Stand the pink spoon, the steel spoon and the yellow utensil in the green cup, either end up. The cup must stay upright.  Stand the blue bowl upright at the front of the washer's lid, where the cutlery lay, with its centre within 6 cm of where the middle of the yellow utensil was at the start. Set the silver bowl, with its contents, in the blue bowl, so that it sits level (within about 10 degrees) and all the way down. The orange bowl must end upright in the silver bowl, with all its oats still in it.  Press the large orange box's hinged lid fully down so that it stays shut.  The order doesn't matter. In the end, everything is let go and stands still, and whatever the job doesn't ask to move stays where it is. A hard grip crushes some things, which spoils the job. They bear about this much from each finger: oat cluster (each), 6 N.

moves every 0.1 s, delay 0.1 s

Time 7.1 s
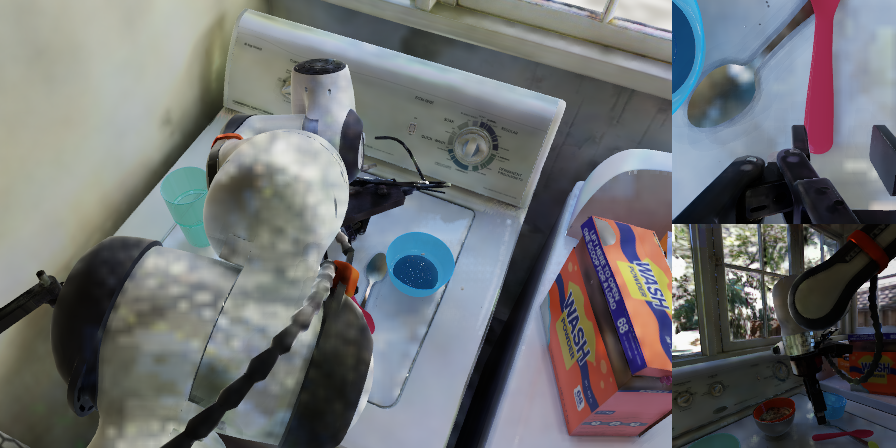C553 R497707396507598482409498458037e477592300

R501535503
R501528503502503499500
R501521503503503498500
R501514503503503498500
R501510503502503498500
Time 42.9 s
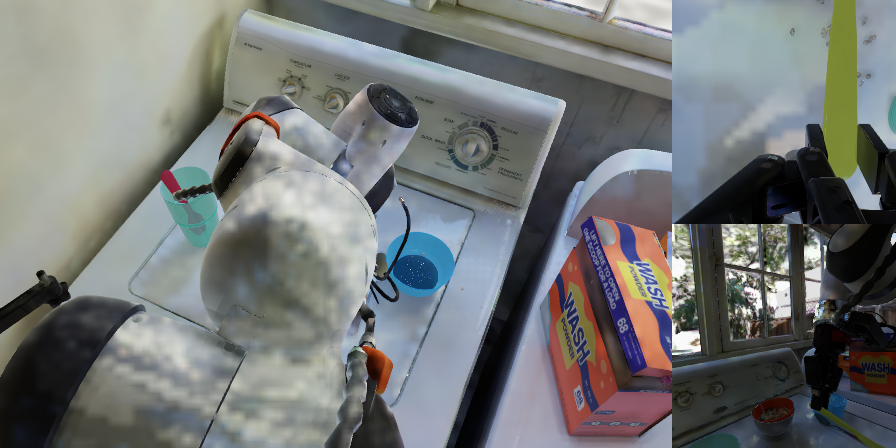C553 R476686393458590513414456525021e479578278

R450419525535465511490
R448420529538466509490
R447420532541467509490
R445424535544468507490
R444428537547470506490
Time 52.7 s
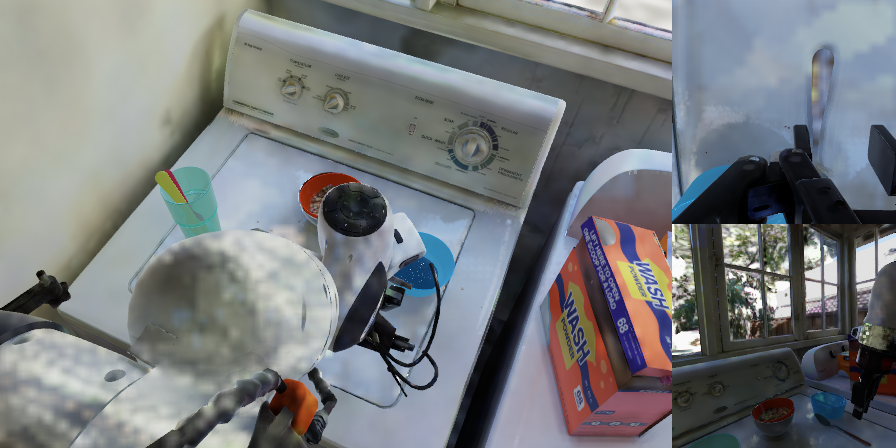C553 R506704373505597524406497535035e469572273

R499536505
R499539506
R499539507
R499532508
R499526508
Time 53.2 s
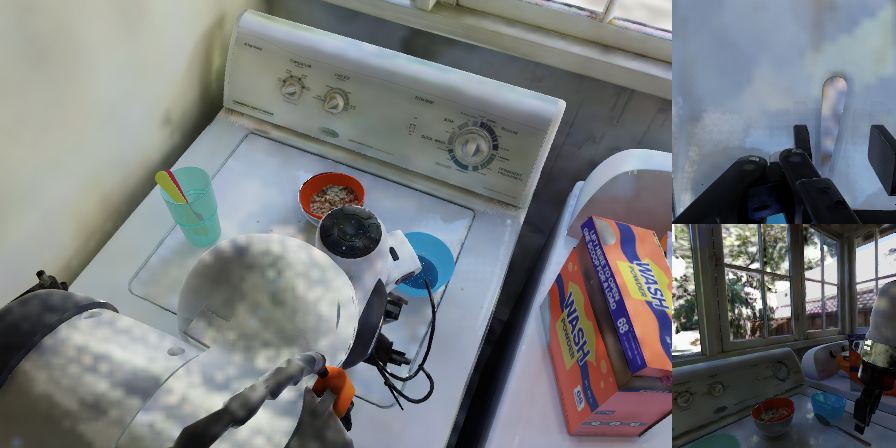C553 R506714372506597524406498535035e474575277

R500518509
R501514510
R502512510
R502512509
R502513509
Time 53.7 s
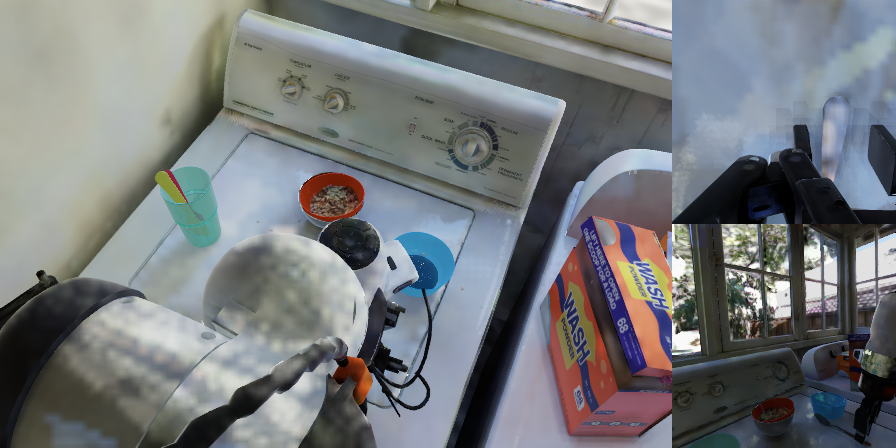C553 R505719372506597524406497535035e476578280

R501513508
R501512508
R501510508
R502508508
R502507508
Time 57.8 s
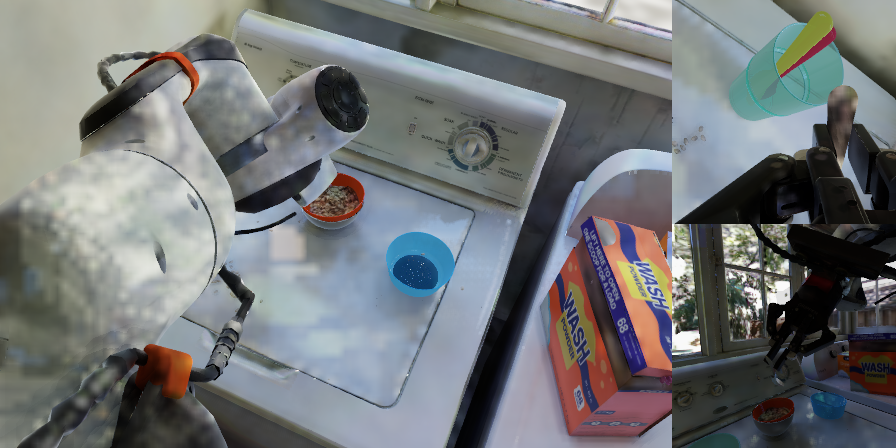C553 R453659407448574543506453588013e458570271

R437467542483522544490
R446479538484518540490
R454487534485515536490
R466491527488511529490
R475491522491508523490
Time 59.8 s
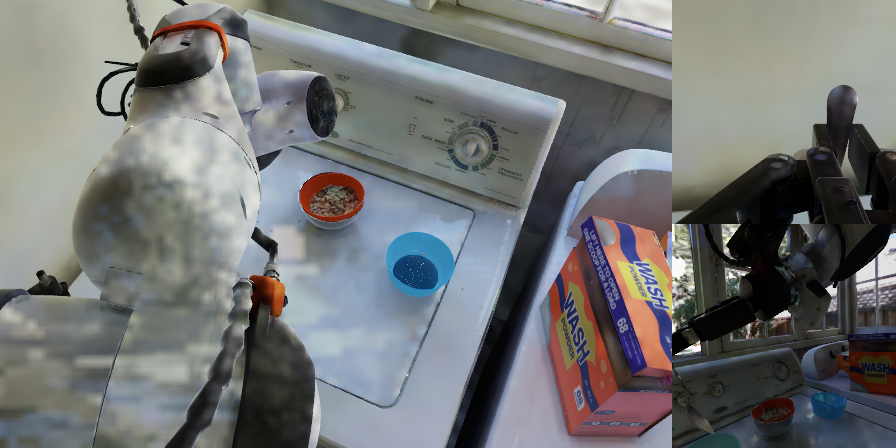C553 R427649424424544547552497586013e467576284

R499501498
hold
hold
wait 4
R502510499503499501490
R504520497505498501490
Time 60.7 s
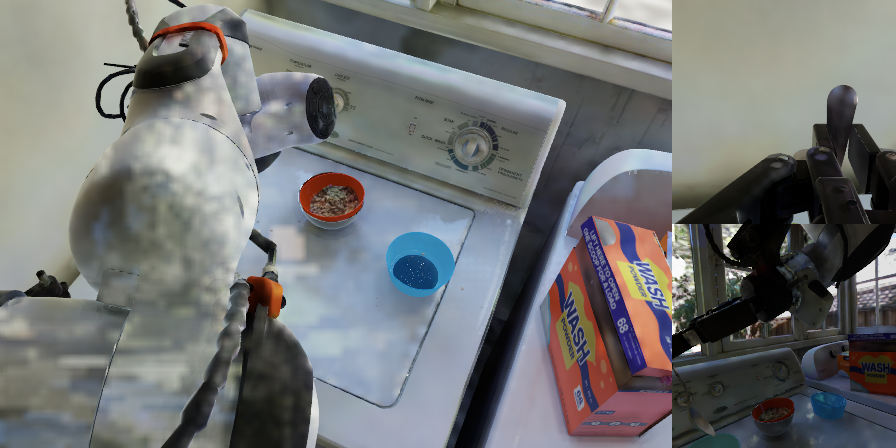C553 R427650424424544547551498586013e467576283

R505537496506497501490
R506550498505497501490
R505559502504498502490
R505564506503499501490
R504561509
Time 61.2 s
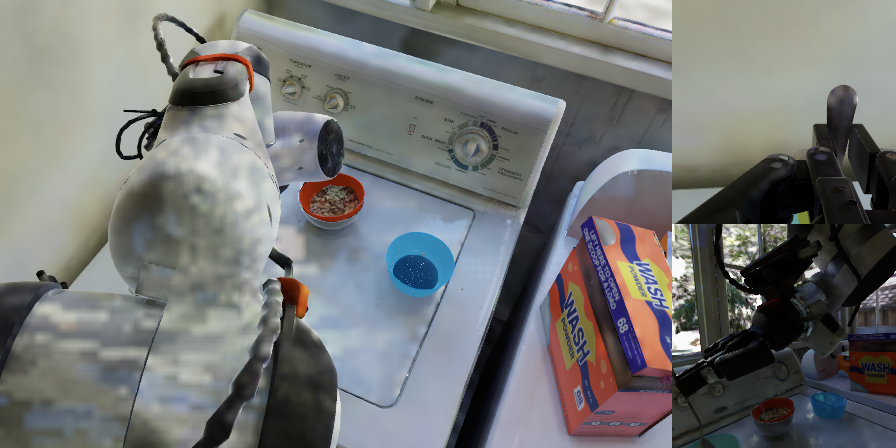C553 R428663420422542546549496587013e471579286

R504556510
R502547510
R501539511
R500533511
R500529512
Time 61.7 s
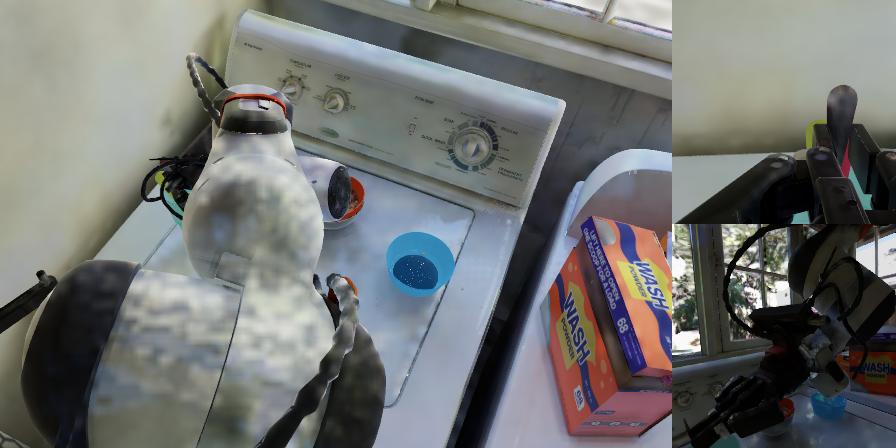C553 R430679419421540546549496587013e478585292

R500521513
R499516513
R500511513
R500510513
R500509512502501498514
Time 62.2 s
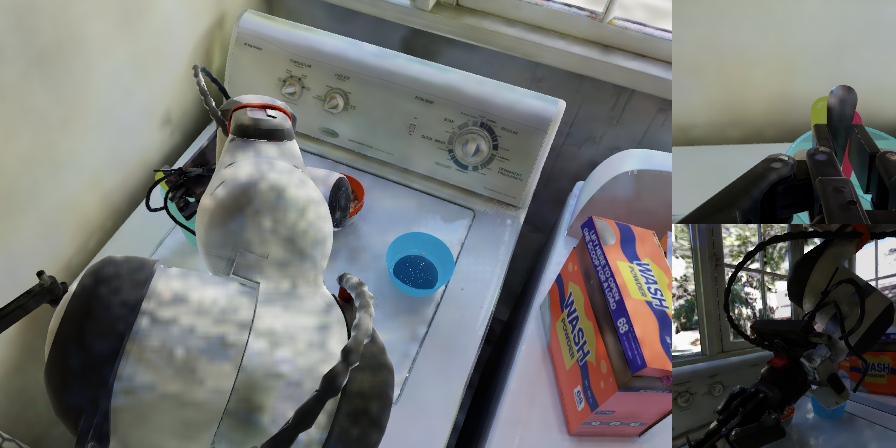C553 R430683419421540546549496587013e479588294

R500510512502500498514
R499509510501500499514
R499507508501500500506
R500505504
R501502502
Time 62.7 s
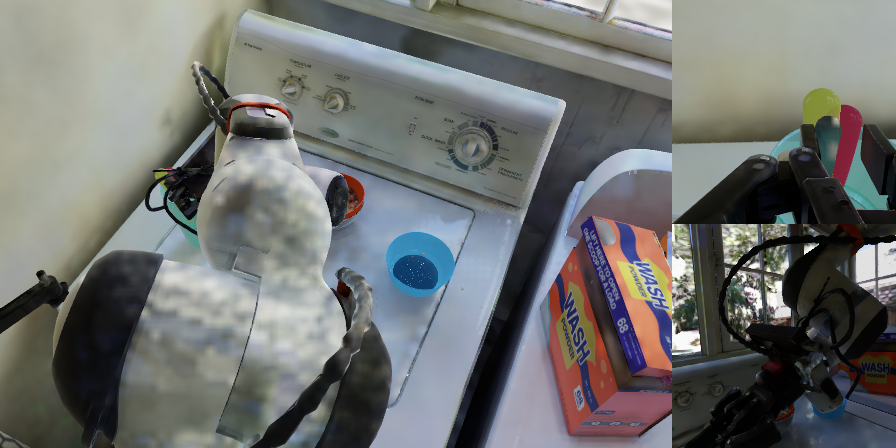C553 R429685422422541547549494587027e479589296

hold
R501498499
R500498498
R499498497
R499498497
R499498497
R499498497
R499498497
R499498497
R506489493
R512481490500499498500
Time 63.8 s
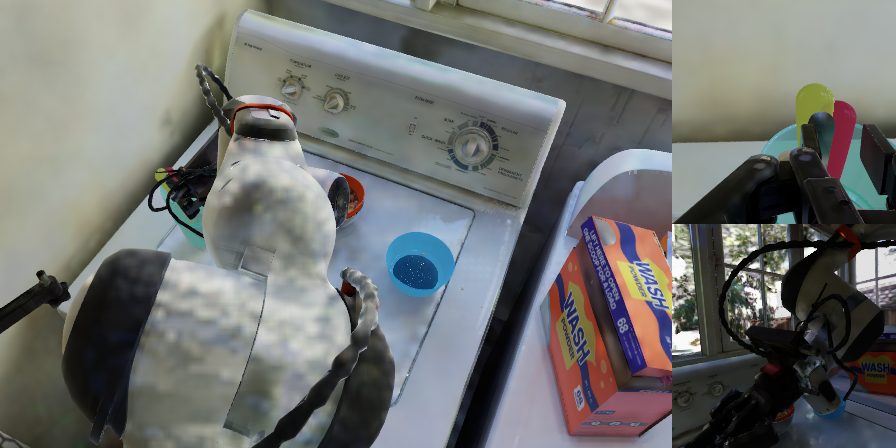C553 R430686423422540548550494587026e480590296

R520472485501498494500
R526467481502496489500
R536469476504490477508
R543473474505485466508
R555485473505479458507
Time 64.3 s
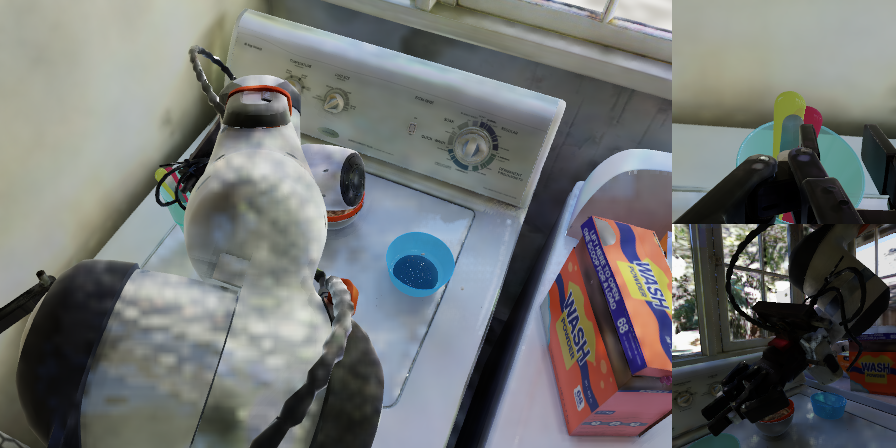C553 R438676421426548547543481588031e477584290

R563494473505475454500
R573508476504471454500
R579518480503468455500
R583529483500465458500
R586537486498462460500
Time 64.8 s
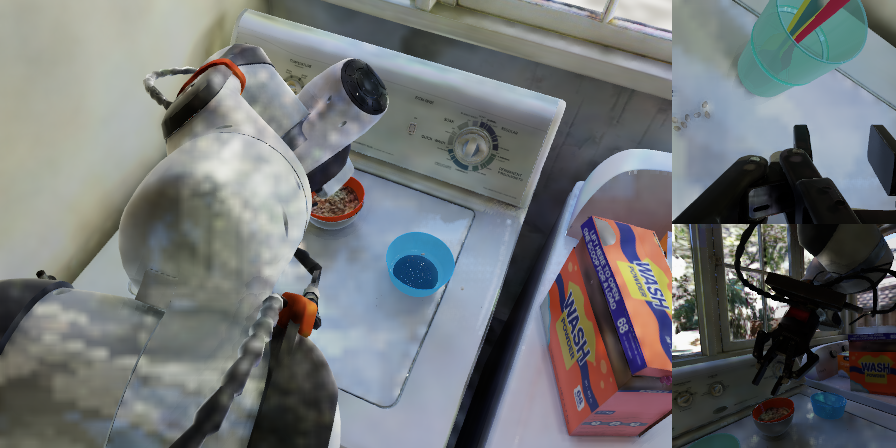C553 R464675413453582531494462592034e471578284

R587542489494460463500
R587545492492459465500
R584545495488459468500
R582544496486459470500
R572537498485463475500
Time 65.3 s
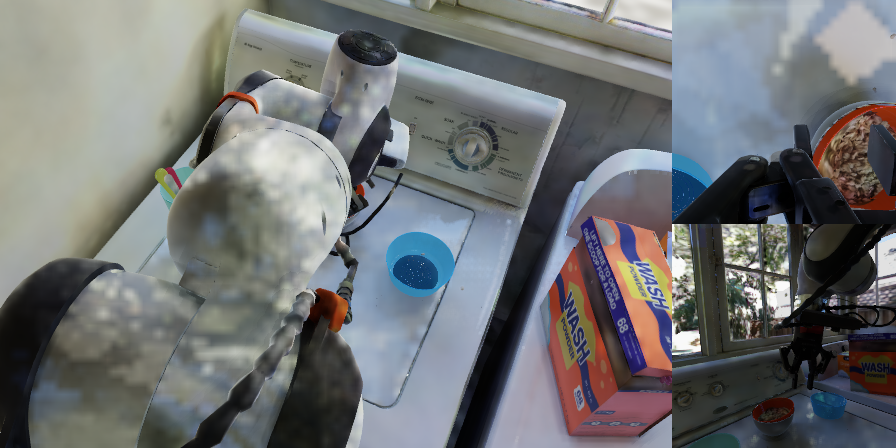C553 R496687406489599510437485576034e474582289

R564531499485467479500
R549523501487474484500
R538517502489480488500
R524512503492487492500
R515509503494492495500
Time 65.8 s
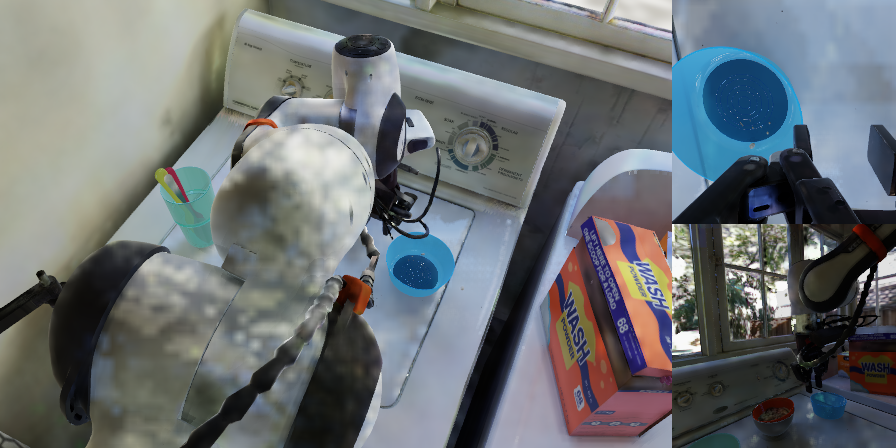C553 R515695404511599496415512551034e478589297

R509508503495495497500
R508508503496496498500
R507508502497497499500
R508509502497497499500
R507509502497498499500
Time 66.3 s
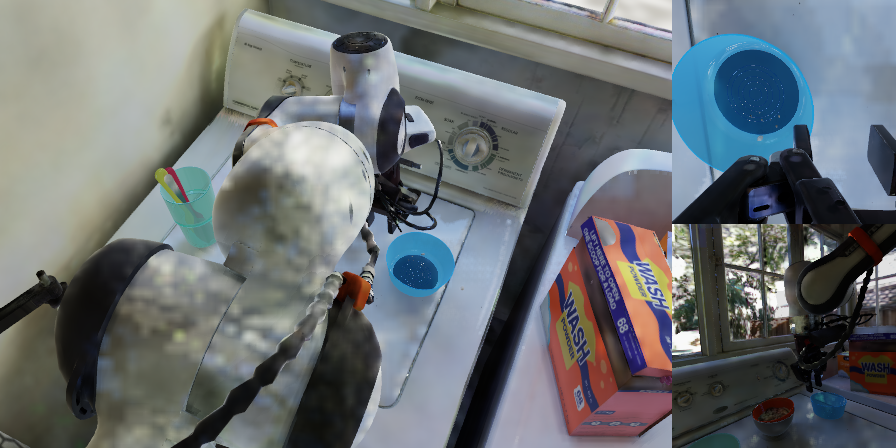C553 R516695404514599494413515547034e478590298

R504507502
R501504502
hold
R500498500
R500497499
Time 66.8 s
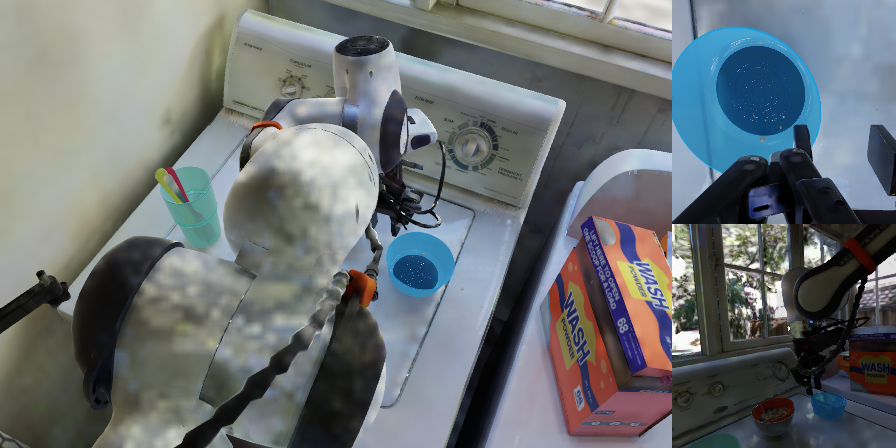C553 R518698405515599492412517545034e479593300

R500497498
R500498498
R499499498
R499499498
R499499498
R499499498
R499499498
R501507497
R503515497
R505526497
R507535498
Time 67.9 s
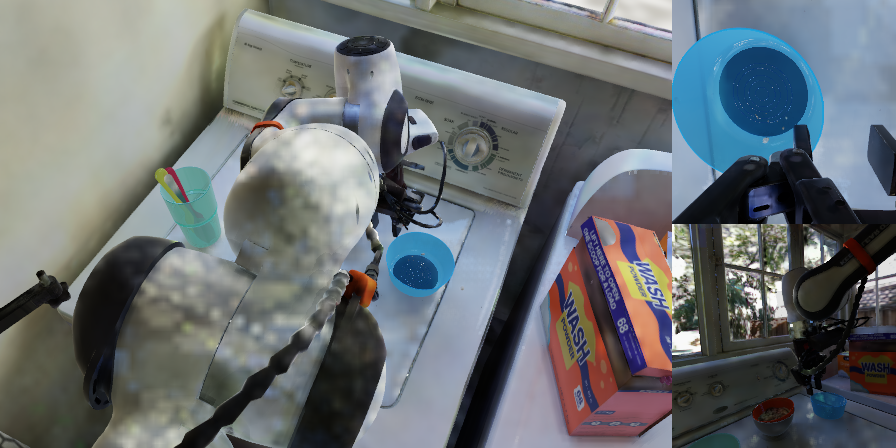C553 R518699404515598491413517545034e479593301

R507539501
R506539503
R505533504
R504526505503500500500
R502518505503501500500
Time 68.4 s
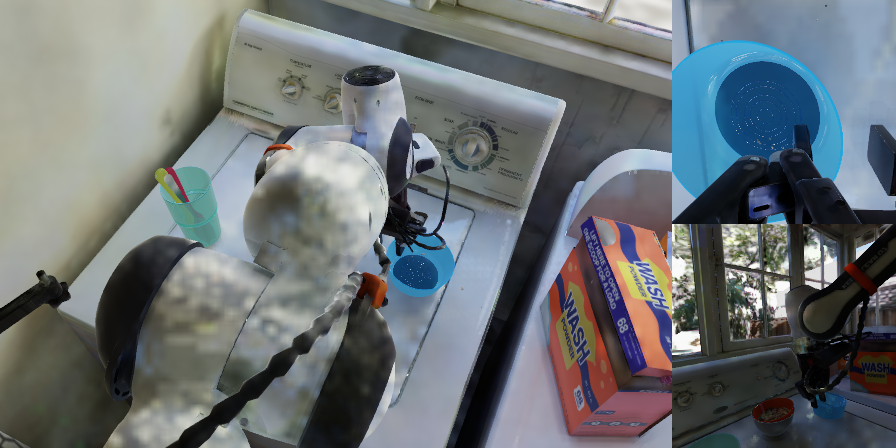C553 R520710402515598490412518545034e481597303

R501513505503501500500
R501509505503501500500
R501508504
R501507504
R500507504
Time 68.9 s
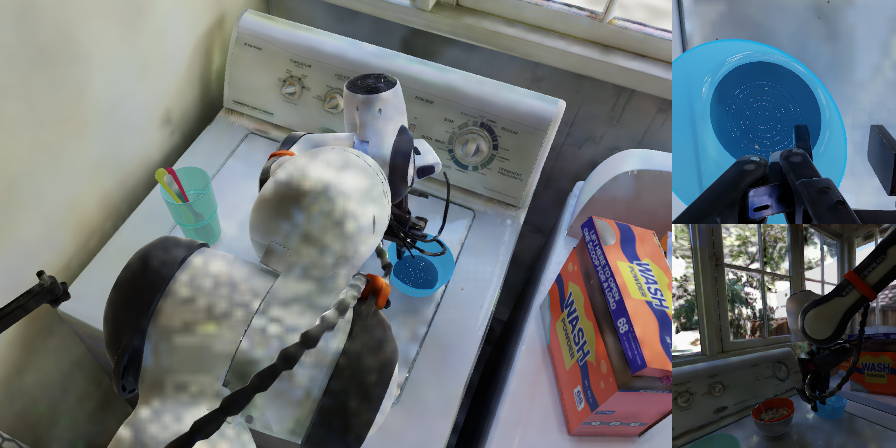C553 R521712402514598490412517545034e482598303

R500507504503501500466
R500507504503501500466
R500507503502501500468
R501505501501501500478
R500502501501501500488
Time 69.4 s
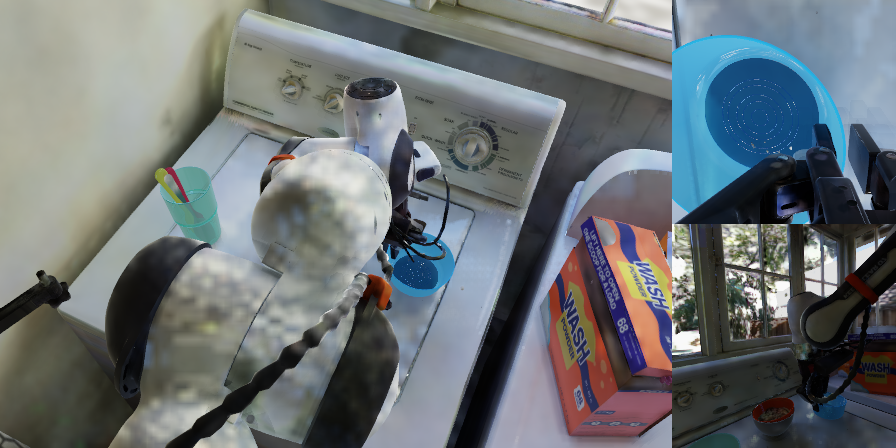C553 R521714403514599492412516545009e482598303

hold
R498501501
R498501501
R498501501
R498501500
R498501500
R498501500
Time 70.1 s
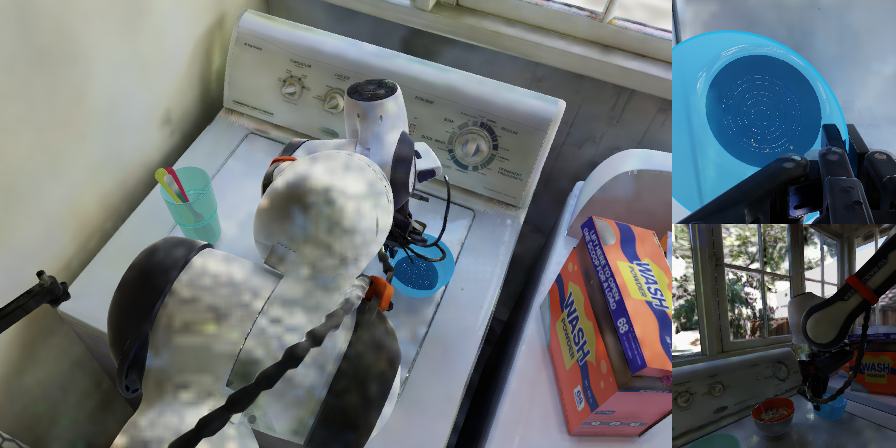C553 R521714403515599493413516546003e482598303

R498501500
R498501500
hold
R498492498
R497482495500500499498
R486474487
R475466478501500497498
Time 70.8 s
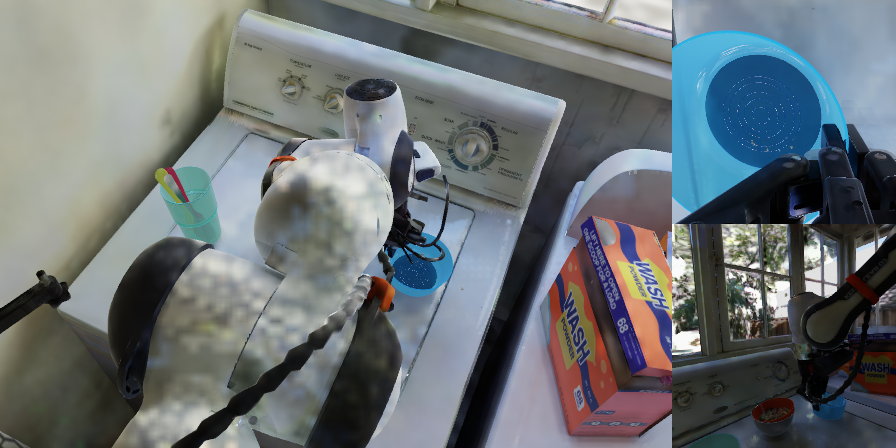C553 R520713404514599493412516546003e482597302

R461464467501500496498
R450464458500500496498
R444470451500500495498
R442476448500500495498
R442483446500501494498
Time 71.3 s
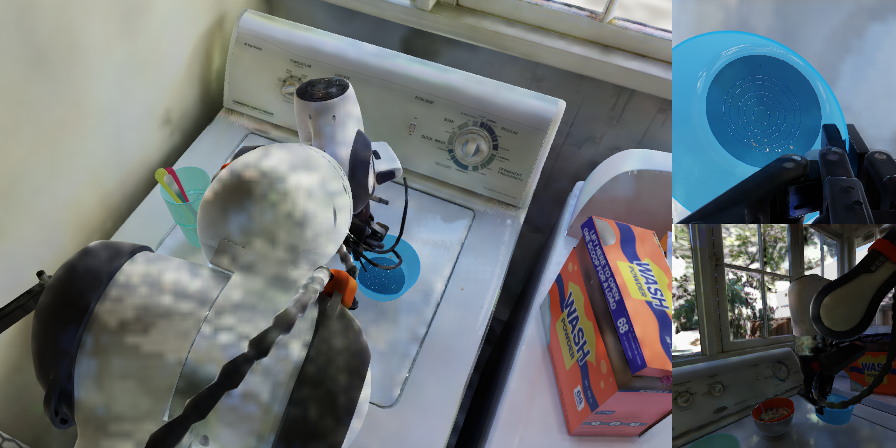C553 R503707396515599495413516546003e474586295

R443488447500501494498
R446494449501501494498
R449499453501500494498
R461505461501500494498
R471510469502500494498
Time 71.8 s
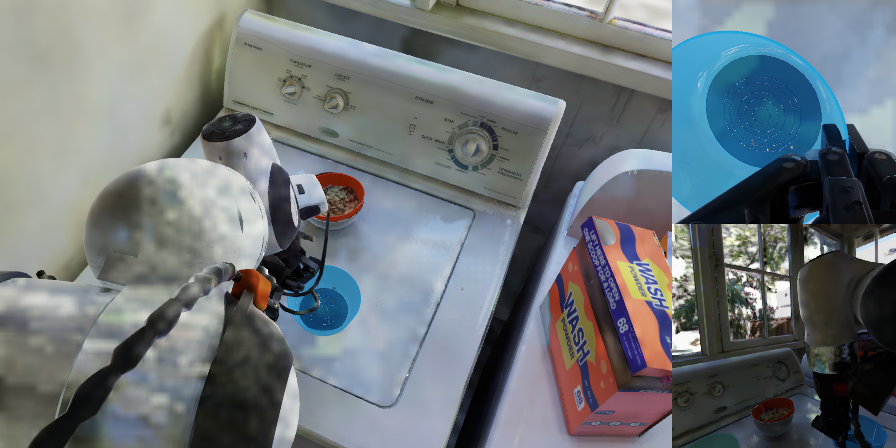C553 R478708380519598495413519546003e464577286

R487509481502501496498
R498508490501501497498
R506502497501501497498
R509500502
R509499502
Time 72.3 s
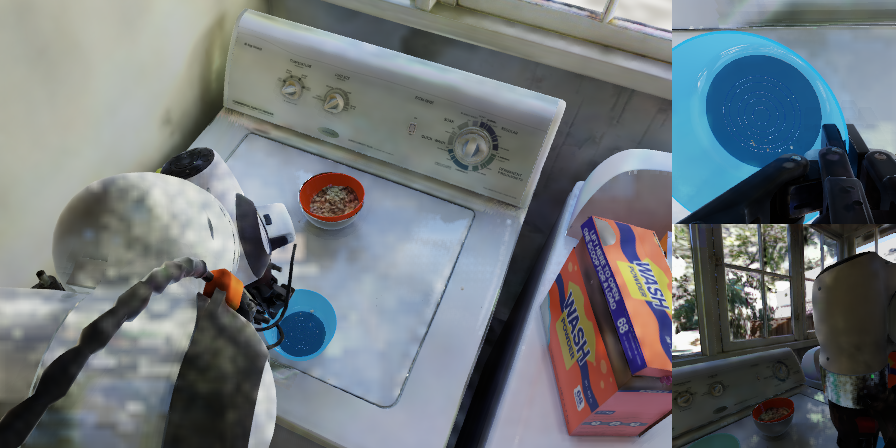C553 R471714374522598496414521547003e461576285

R508499502
R508499501500500499526
R508499501500500499526
R508499501500500499524
R508497502500500498515
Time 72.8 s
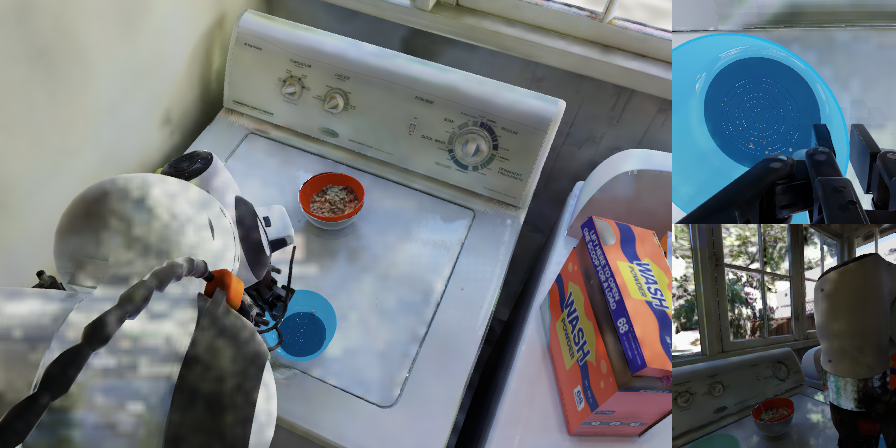C553 R471715373522597496414521547018e461576285

R507496503500500498506
R504496504
R502495504
R501496503
R501497501
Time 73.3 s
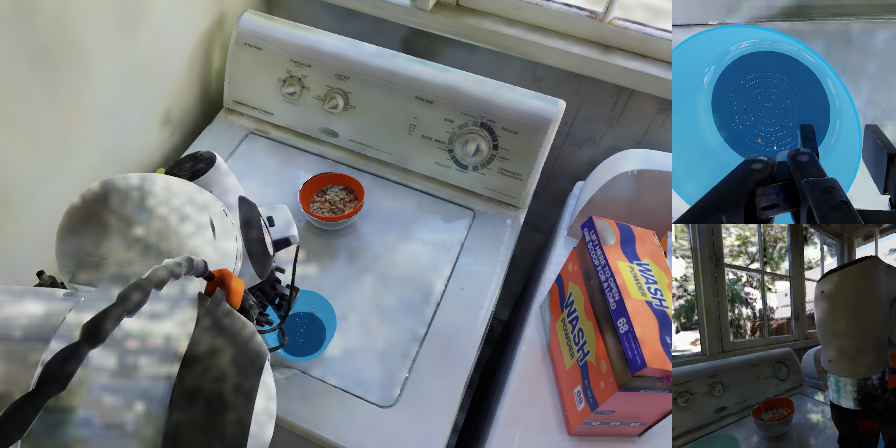C553 R472715374523597497414522547029e461576285

R501498499
R502499498
R501499498
R501499498
hold
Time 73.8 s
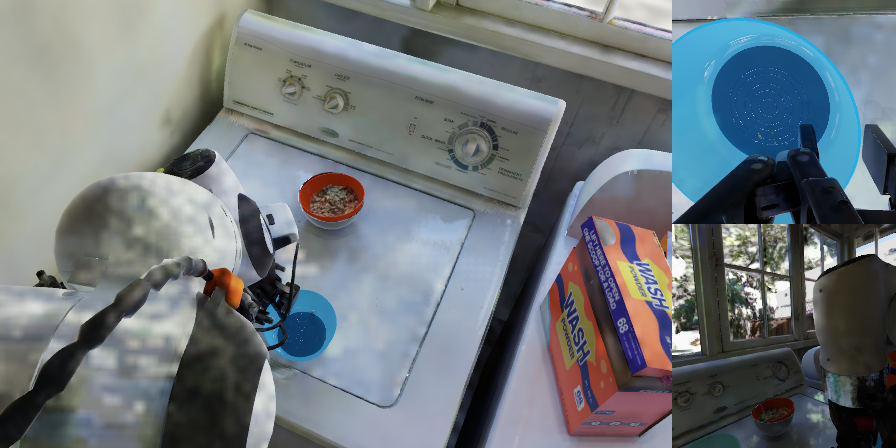C553 R473714374523597497414522547029e461576285

hold
hold
hold
R497490500
R495480501
R493470502501501501500
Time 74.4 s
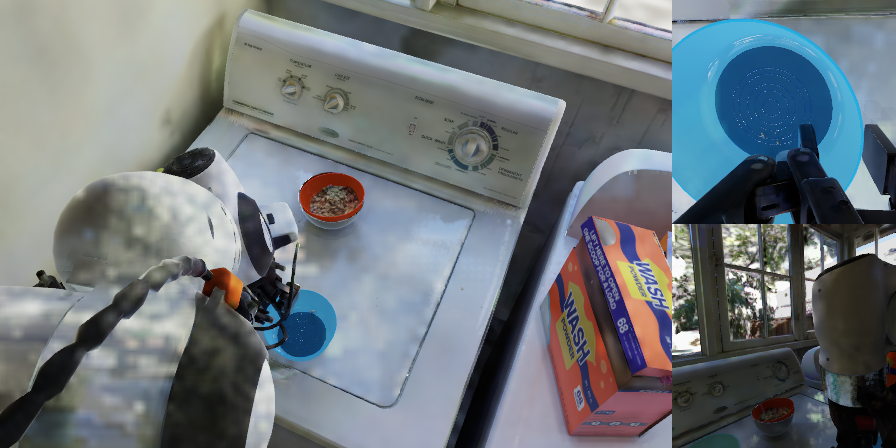C553 R473714374524597496415523547029e461576285

R491464502502502503500
R496465507505505507506
R503469512507508510506
R519475525510513515505
R533479538513516518500
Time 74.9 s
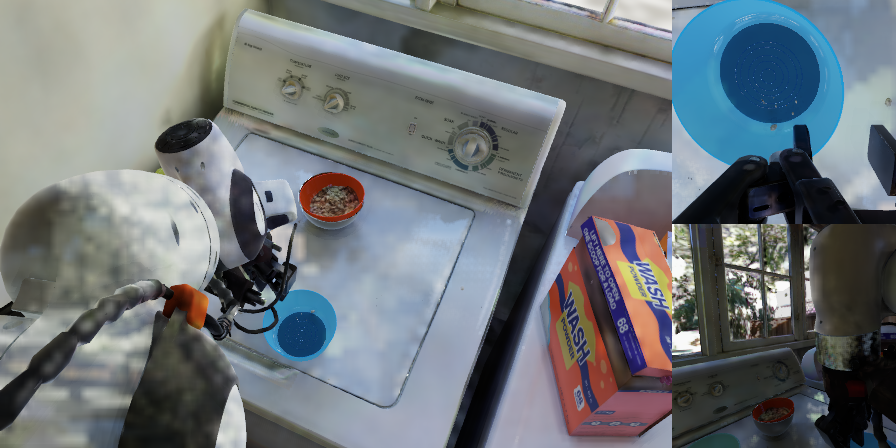C553 R472701378520598500418517554035e458572279

R547485552514518520500
R555491561514518521500
R557498566512517521500
R555503569512517521500
R548506564510515520500
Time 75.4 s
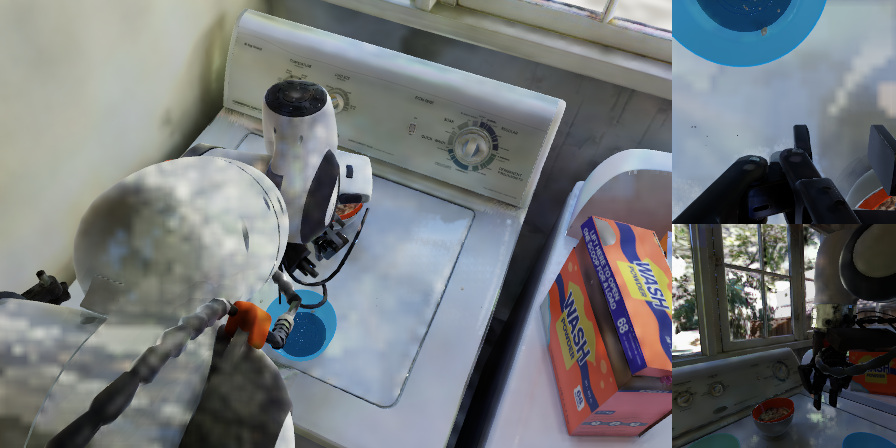C553 R490693394501599513433491573035e465575281

R541506557508513518500
R529505545506509515500
R520503536505506513500
R510503524503503509500
R504503516503501507500
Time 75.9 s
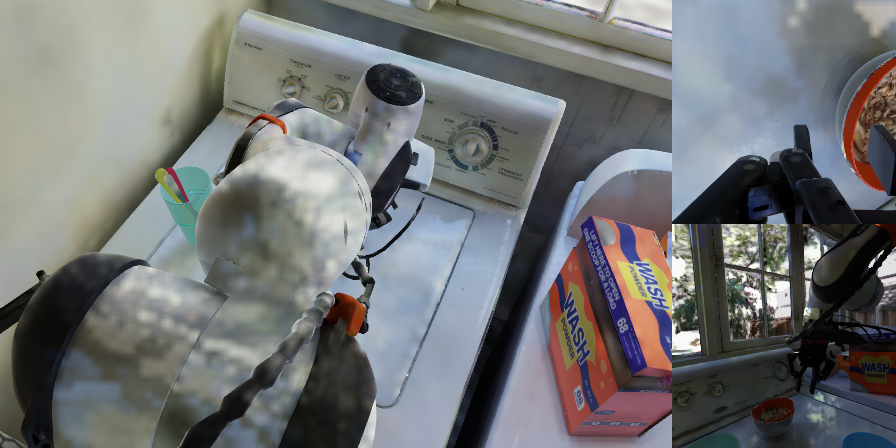C553 R504692409488597522447475581035e476583290

R501504510502500505500
R500504507502500505500
R501504506502500504500
R501504505502500504500
R502504504501500504500
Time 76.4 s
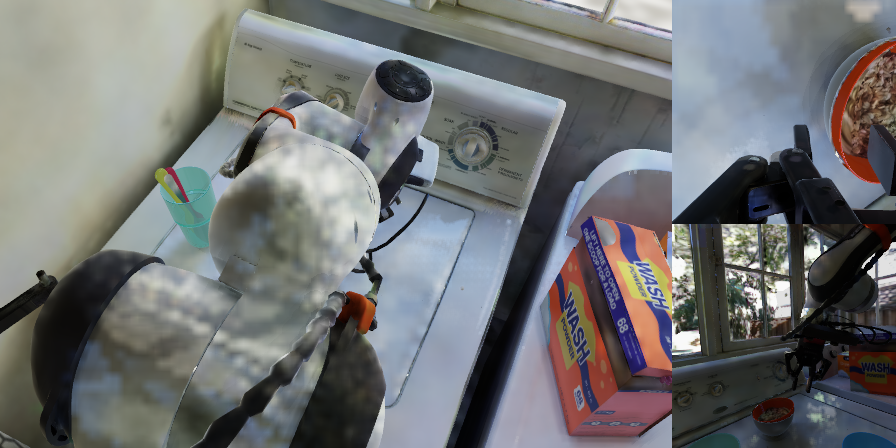C553 R504692411485596523448473581035e478585291

R502504503
R501502502
hold
hold
R498498499
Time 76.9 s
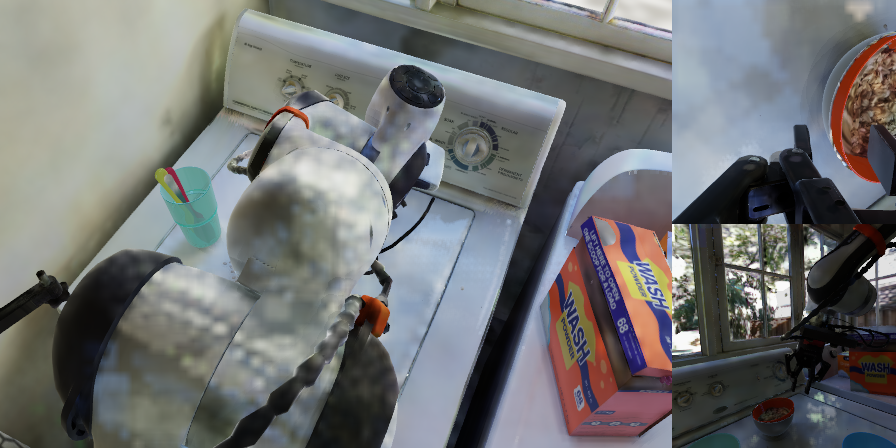C553 R505694412482596524449471581035e480587292

R499499499
hold
R501499498
R501499498
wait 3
R500507501
R499514504
R499524508
R498533512
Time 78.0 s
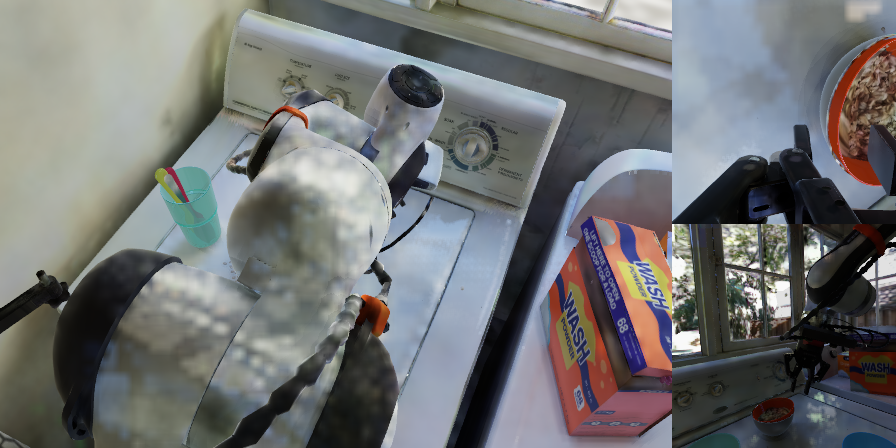C553 R504694412482596523449471581035e480587293

R498536515
R500536517
R501531516501500497500
R502525515501500496500
R504518513501500496500
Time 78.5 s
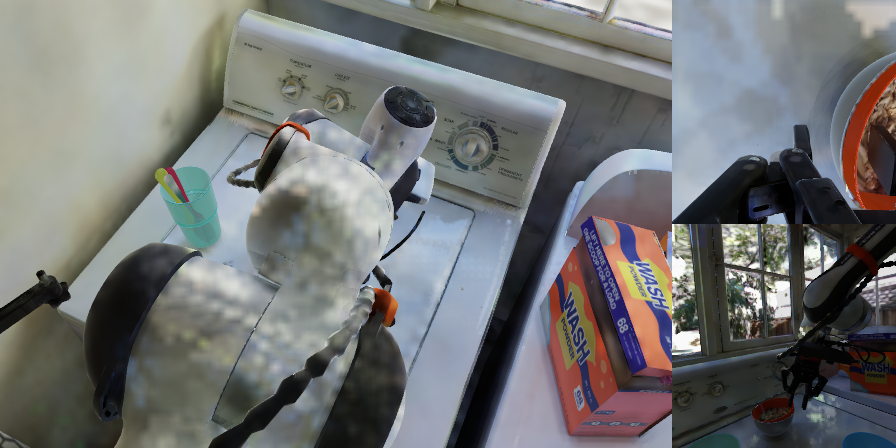C553 R502705414480595522450470581035e482592297

R504513511501501496500
R505509509501501497500
R505507508501501497500
R505506507501501497500
R505506507501501497500
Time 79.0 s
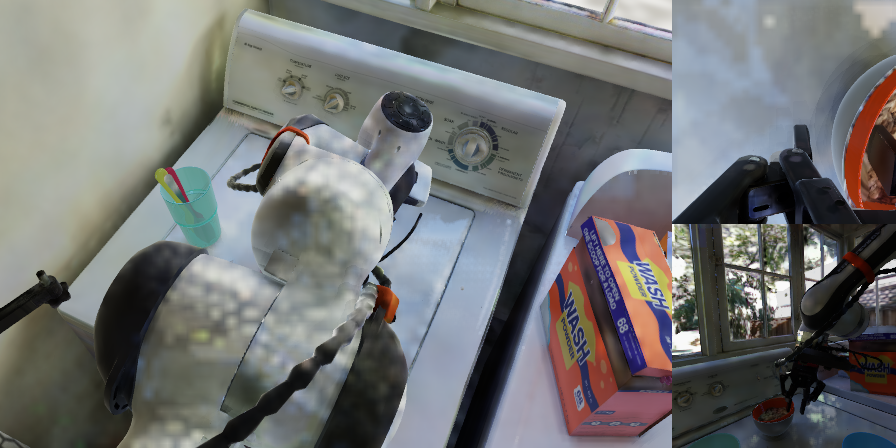C553 R501707416480595522449470581035e482594299

R505506506501501497466
R504506506501501497466
R502505504500501498468
R501503503500501499478
R500501501500501499487
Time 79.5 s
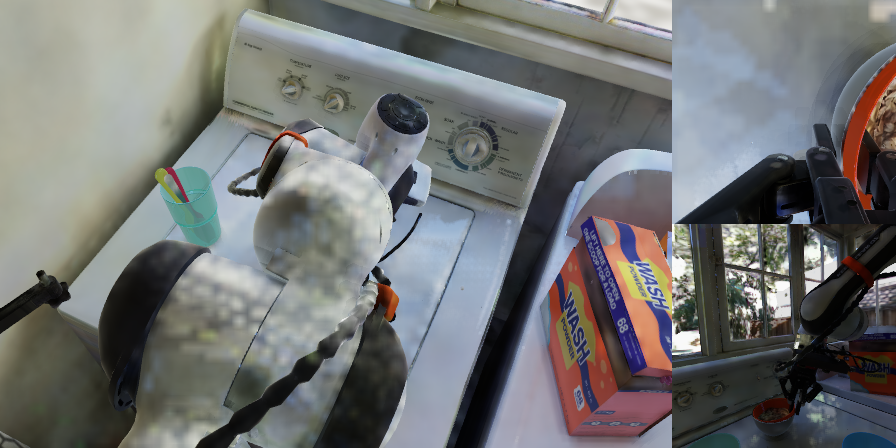C553 R503709417483596523449471581010e483595300

R501500499500500500494
R501501498500500500494
R501501498500500500495
R501501498
R501501498
R501501498
R500501498
R500501498
R500501498
R500501498
R500491497
R500480497
R499469490501500499495
